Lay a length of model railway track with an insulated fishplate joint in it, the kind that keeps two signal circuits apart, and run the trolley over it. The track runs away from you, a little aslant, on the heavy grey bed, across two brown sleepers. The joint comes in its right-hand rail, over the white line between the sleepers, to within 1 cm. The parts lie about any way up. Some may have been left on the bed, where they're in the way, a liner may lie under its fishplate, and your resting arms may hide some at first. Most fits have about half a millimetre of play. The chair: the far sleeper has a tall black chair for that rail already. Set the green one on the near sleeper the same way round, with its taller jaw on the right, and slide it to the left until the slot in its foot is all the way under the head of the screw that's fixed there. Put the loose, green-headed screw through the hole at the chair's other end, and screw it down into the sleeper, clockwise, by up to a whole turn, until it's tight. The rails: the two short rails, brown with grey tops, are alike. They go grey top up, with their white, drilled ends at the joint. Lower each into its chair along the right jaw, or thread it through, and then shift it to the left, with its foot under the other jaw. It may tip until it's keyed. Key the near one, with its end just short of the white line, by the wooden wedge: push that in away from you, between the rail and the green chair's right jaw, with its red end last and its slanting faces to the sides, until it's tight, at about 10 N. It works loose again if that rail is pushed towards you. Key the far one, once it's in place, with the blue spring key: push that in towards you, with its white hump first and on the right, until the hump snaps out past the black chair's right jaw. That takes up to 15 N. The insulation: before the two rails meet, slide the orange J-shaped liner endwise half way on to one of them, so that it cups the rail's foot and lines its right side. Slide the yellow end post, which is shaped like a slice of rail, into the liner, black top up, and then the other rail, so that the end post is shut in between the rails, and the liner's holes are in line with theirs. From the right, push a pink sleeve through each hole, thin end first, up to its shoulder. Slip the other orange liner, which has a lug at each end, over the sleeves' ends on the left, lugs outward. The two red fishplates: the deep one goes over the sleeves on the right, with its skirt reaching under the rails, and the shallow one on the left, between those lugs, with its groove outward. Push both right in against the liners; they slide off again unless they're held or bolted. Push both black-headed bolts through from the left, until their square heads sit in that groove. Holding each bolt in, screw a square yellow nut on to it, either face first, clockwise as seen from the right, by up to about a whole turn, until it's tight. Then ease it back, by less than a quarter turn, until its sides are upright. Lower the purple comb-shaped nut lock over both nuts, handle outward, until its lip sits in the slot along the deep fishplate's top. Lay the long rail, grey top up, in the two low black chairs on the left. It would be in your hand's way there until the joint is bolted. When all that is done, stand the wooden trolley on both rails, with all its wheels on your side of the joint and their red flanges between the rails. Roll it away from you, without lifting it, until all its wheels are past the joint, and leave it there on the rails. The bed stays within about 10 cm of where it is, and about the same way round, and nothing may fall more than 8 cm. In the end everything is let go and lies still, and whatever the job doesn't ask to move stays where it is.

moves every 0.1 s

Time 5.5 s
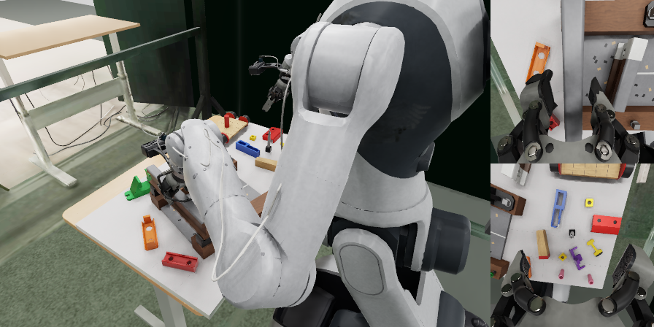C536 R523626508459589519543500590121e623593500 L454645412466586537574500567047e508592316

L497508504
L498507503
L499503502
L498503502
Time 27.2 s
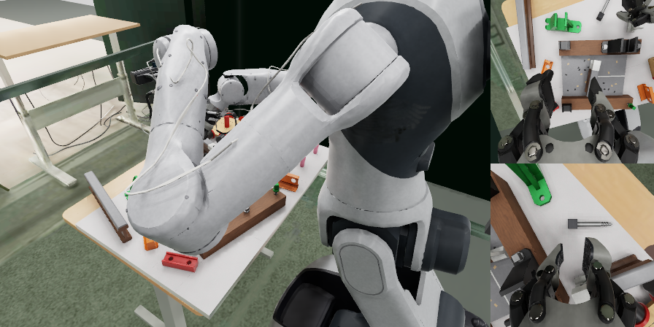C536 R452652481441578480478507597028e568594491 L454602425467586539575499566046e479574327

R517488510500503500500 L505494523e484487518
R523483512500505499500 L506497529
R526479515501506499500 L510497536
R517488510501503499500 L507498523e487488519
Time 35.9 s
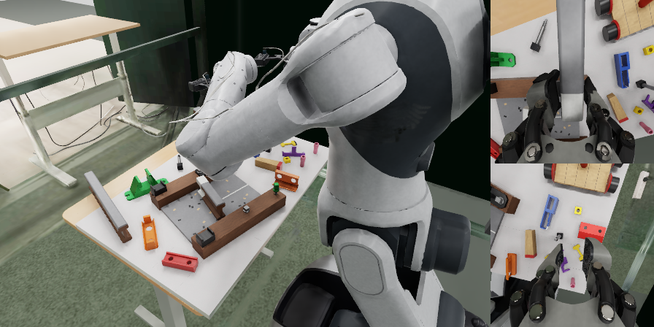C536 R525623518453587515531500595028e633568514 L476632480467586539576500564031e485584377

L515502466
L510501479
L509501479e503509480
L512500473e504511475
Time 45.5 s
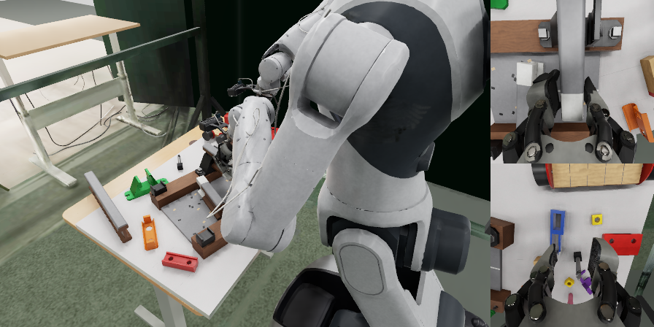C536 R506649513471594518554501584046e583541524 L485650451467587537575500566031e507603349

R483526492498505496500e467513489
R490516494498503497500e477505492
R491512496499501498500
R493514497499503498500
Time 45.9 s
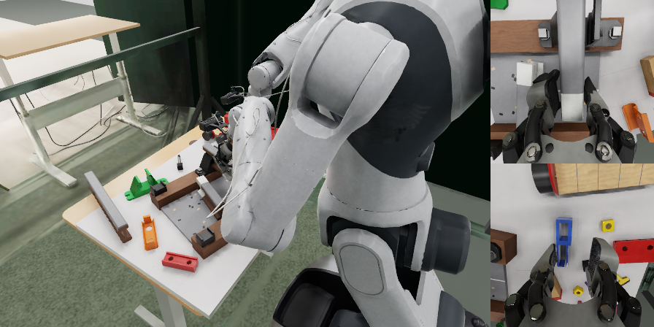C536 R501656511475595517558501581046e574544521 L485650451467587537575500566031e507603349

R493514495499503498500
R494511495
R495509496499501498500
R496508496e487500493
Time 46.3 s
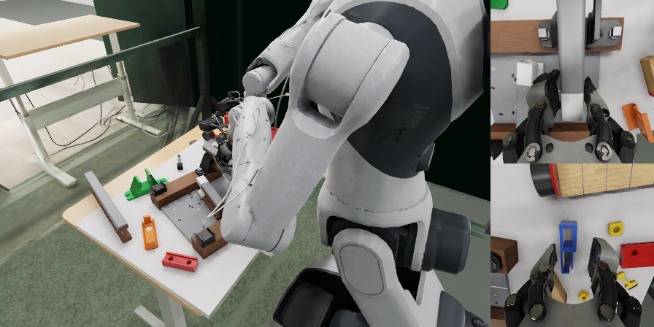C536 R499660510478596516560501580046e570547519 L485650451467587537575500566031e507603349

R496506497499501499500e488499494
R496505499500501499500
R495505499500502499500
R497506497
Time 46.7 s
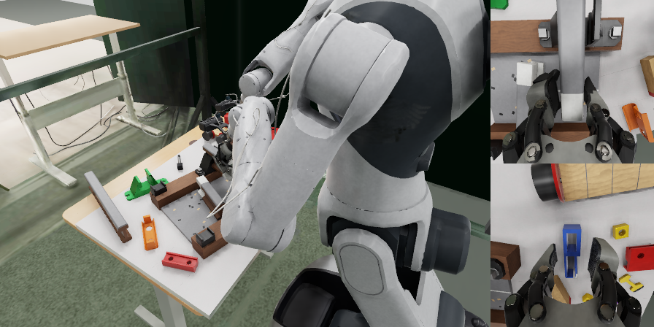C536 R497662510479596516562500578046e566548517 L485650451467587537575500566031e507603349

R499504497
R500502498
hold
R501501498
R501501498
R501501498
R501501498
R501501498
hold
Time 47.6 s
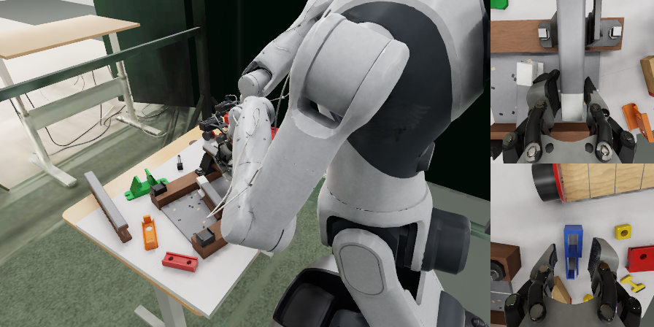C536 R497662509480597516562500578046e565549517 L485650451467587537575500566031e507603349

hold
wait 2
R499507501
R498513501
R499514501
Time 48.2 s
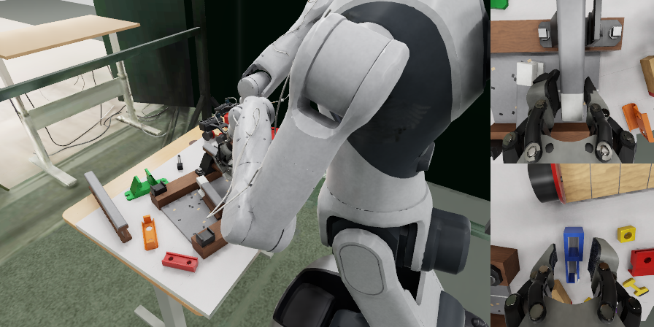C536 R497666509480597516563500578046e565550516 L485650451467587537575500566031e507603349

R499512501
R498509502
R498508502
R499505502
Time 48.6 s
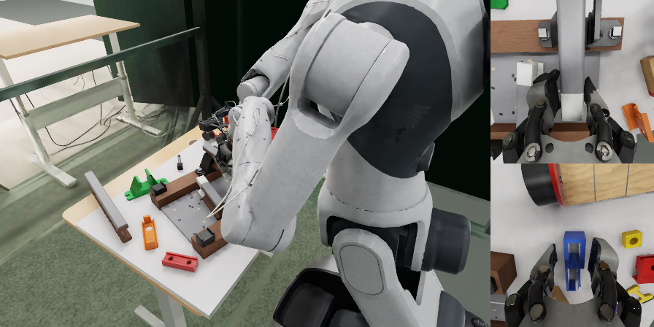C536 R496669510480597516563501578046e563553515 L485650451467587537575500566031e507603349

R499505502
R498506502
R499507502
R500506502
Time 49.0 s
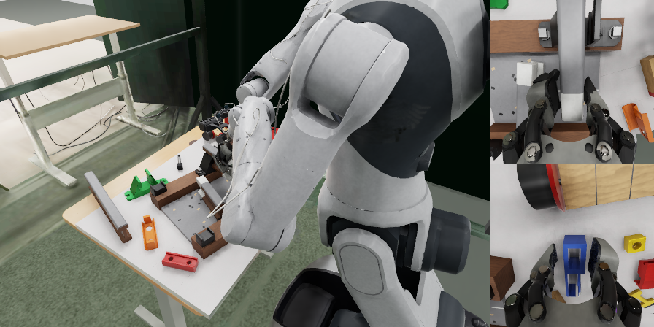C536 R496671510480597516563501578046e563554514 L485650451467587537575500566031e507603349

R500504502e495498497
R500502501e496497498
R498498503501499500460
R497498503501499500460
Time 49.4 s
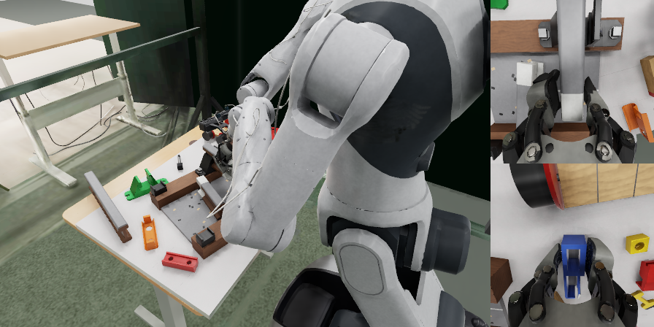C536 R496672510480597515562500578032e562554514 L485650451467587537575500566031e507603349

R498498503501499501467
R498498502500500501470
R499499502500500500470
R499499503501500500470
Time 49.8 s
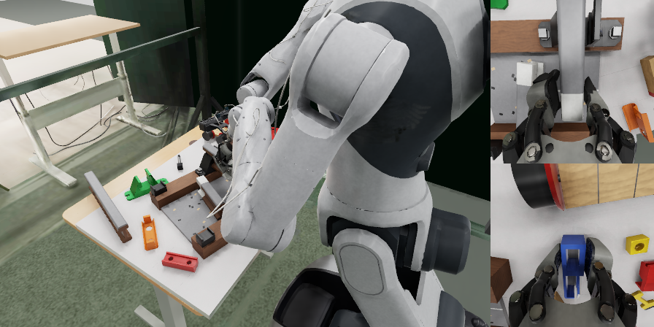C536 R496672510480597515562501578031e562554513 L485650451467587537575500566031e507603349

R498498503
R499498502
R499499502
R498499502
R498499503
R499499502
R499499502
R499499502
R499499502
R499499502
R499499502
R499499502
R499499501
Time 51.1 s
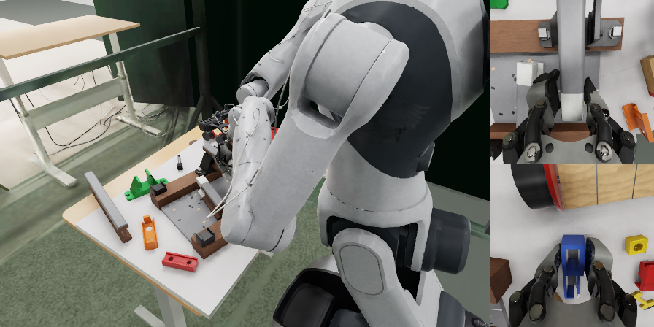C536 R496672510480597515562500578031e562554514 L485650451467587537575500566031e507603349

hold
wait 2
R497485499
R494471498
R475466492499503501490
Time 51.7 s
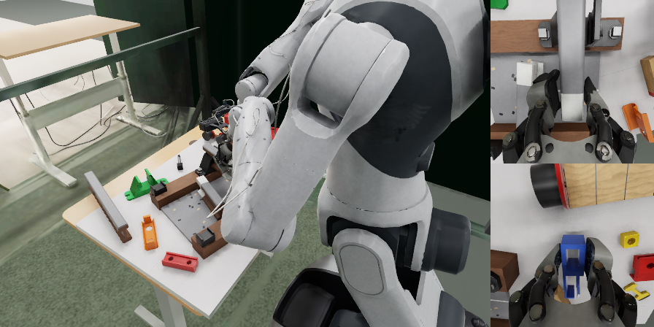C536 R494665510481597516563499578031e561550513 L485650451467587537575500566031e507603349

R459468485499506501490
R456475481500505501490
R462481482500503501490
R467485484500503501490
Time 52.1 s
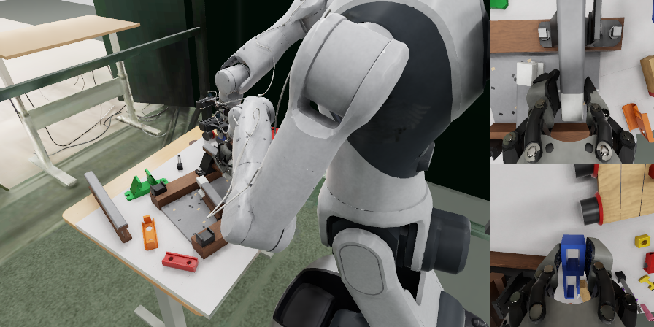C536 R479656504481597518568500573031e552548507 L485650451467587537575500566031e507603349

R479491489
R478495488499502500490e481497480
R473497486499504499490e476500471
R466494486501503501490
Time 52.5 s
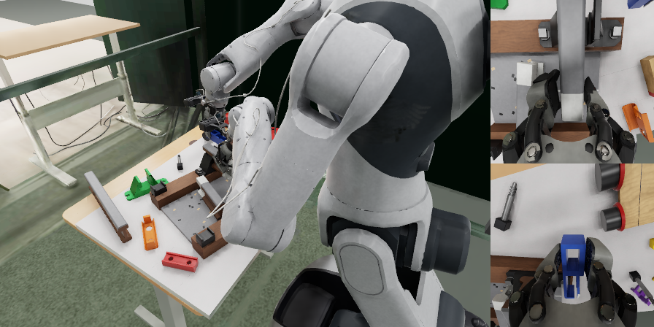C536 R468653500482597518571500570031e545548498 L485650451467587537575500566031e507603349

R478497489
R484502489500502500490
R484502491
R485502490499502500490
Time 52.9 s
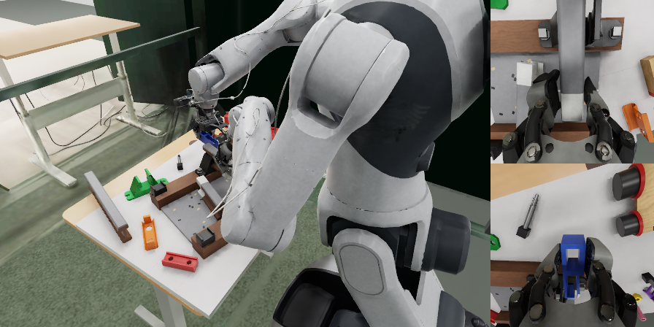C536 R460652496482596519573501568031e540551490 L485650451467587537575500566031e507603349

R488503492
R490503494e491506480
R493503494500501499490e492505482
R493501497
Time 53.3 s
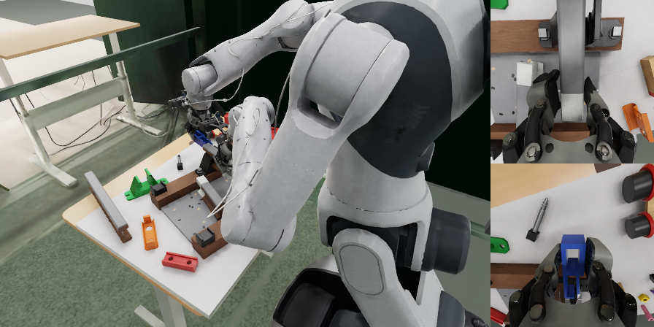C536 R456652495482597519575501567031e537553483 L485650451467587537575500566031e507603349

R494502496
R495502496
R495502495500501500490
R496502496
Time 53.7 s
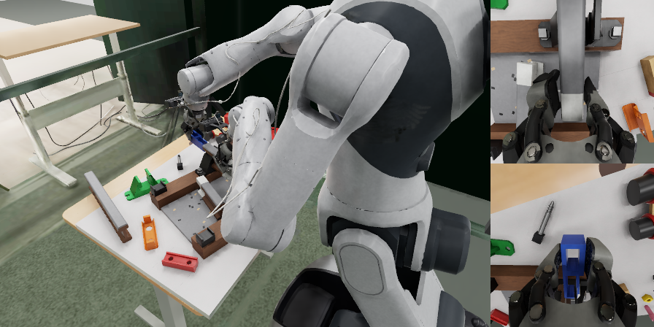C536 R453652494482596520575500566031e535556479 L485650451467587537575500566031e507603349

R499503497
R501503499
R502502499
R502502499
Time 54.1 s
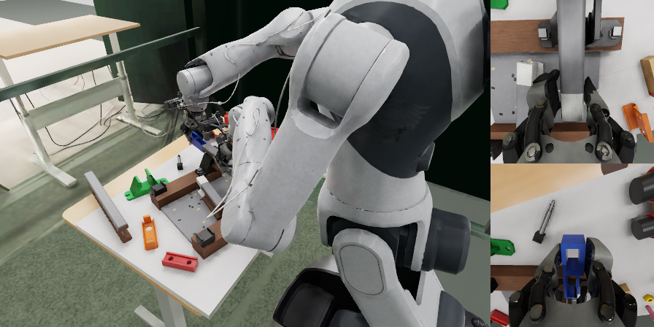C536 R453652493483597520575500566031e535557478 L485650451467587537575500566031e507603349

hold
hold
hold
R502500499
R504500497
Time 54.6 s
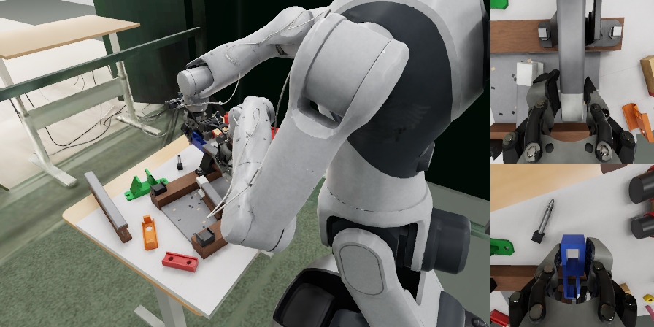C536 R454653493483596520575500566031e535556479 L485650451467587537575500566031e507603349

R506500495
R505499497
R504499497
R503500497
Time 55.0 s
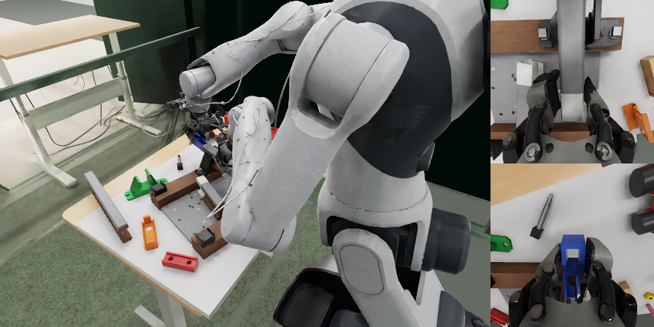C536 R456652491483596520575500566031e536554481 L485650451467587537575500566031e507603349

R502500498
hold
hold
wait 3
R501500499
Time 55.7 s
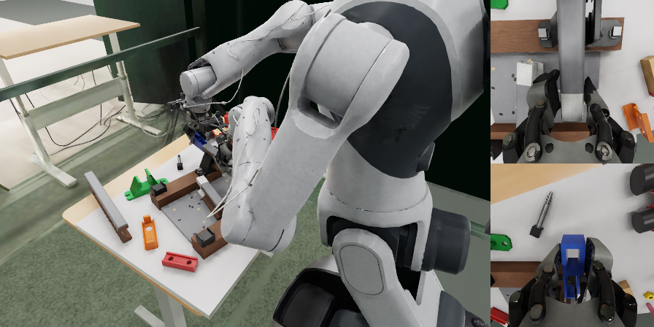C536 R456652491483597519575500566031e536554482 L485650451467587537575500566031e507603349

R502500498
R502500497
R502500497
R502500497
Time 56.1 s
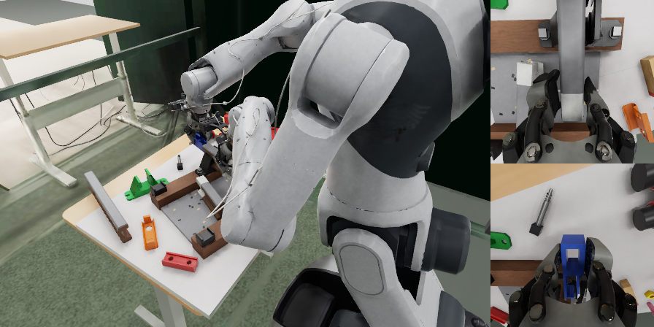C536 R457652490483597519575500566031e536553483 L485650451467587537575500566031e507603349

R501500499
R501500500
hold
hold
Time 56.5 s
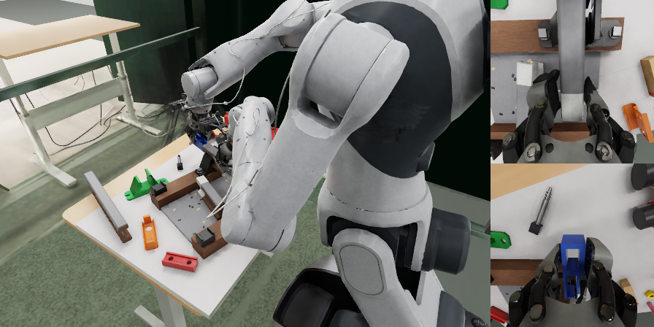C536 R457652490483597519575500566031e537553483 L485650451467587537575500566031e507603349

hold
hold
R501500497499500500490
R503500495
R502500497
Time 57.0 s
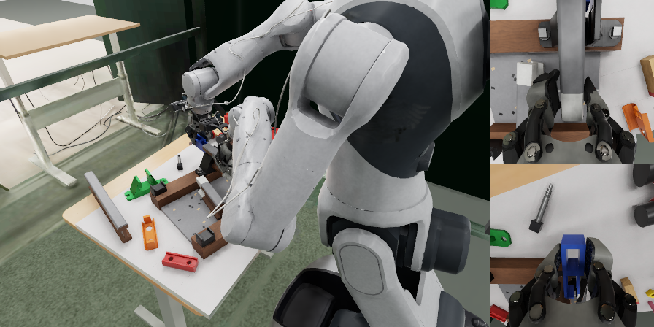C536 R458652488483597519575501566031e537552484 L485650451467587537575500566031e507603349

hold
hold
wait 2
R502500498
R504500496
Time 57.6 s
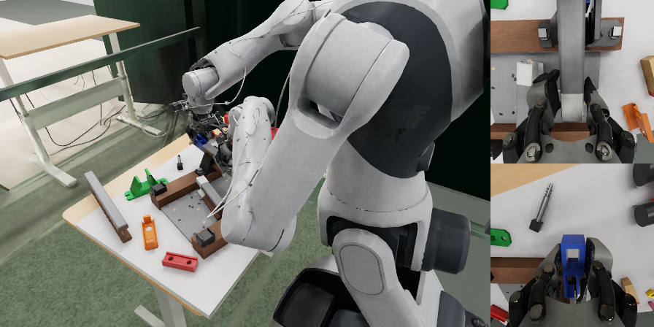C536 R458652488482597519575501566031e537552485 L485650451467587537575500566031e507603349

R505500494
R506501493
R504501494
R503501495e498496496
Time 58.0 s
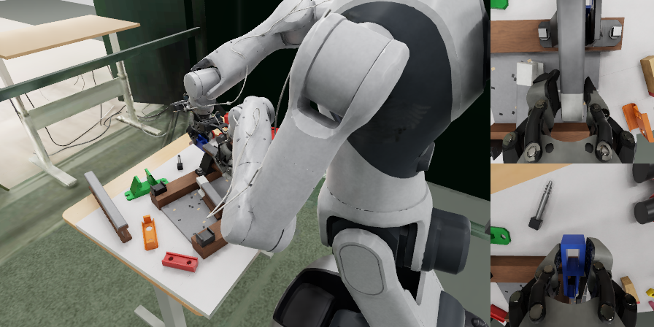C536 R459652488482596519576501566031e537551486 L485650451467587537575500566031e507603349

R503501496e498497496
R502501496
R501501496
R502501496
R502501496
R502501496
R502502496
R502502496
R502501496
R502501497
R502501497
R499502498499500498490
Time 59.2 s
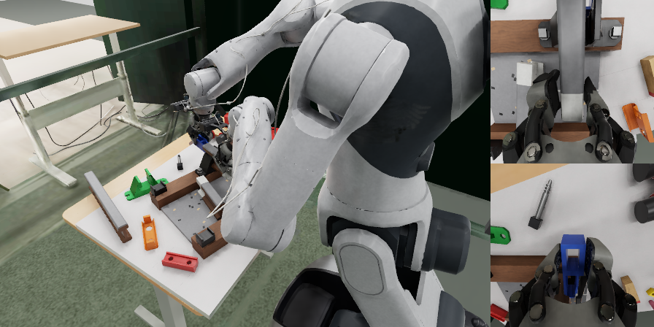C536 R459652487483597519576501566031e537550485 L485650451467587537575500566031e507603349

R497502500
R497502501
R500501500
R501501498
